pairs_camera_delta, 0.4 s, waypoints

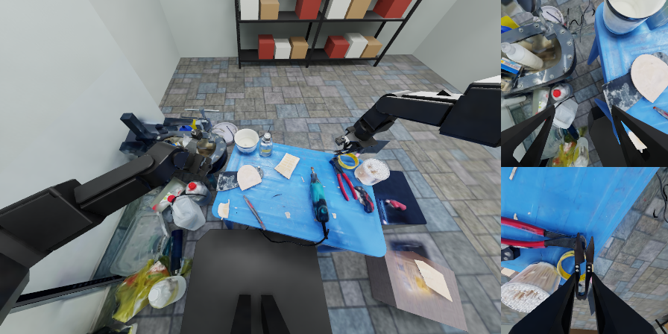R 421 -77 605, 2 48 88, -26 -84 47, 24. L -195 -13 549, 17 12 98, 92 35 -20, 86. Base. Camera 568, 0 -50 -87

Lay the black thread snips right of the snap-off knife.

R: position x=-119 y=+67 z=-37 rotation rx=+0.3 ry=+12.0 rz=+22.4 grip=-4 | L: position x=+0 y=+0 z=+0 rotation rx=+0.1 ry=+0.0 rz=+0.0 grip=+1 | base forward=+0 left=+0 turn_left=+0.0
